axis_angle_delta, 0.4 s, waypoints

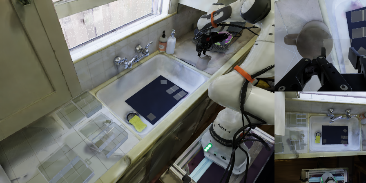R 438 -498 135, 1 1 -100, 21 98 1, 46. Camera -49 565 868, 51 -46 -73, -67 -74 0

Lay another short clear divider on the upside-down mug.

position: -0.6 -1.3 -0.7; rotation: -0.57 0.15 -0.81 0.7; gripper: 0.6
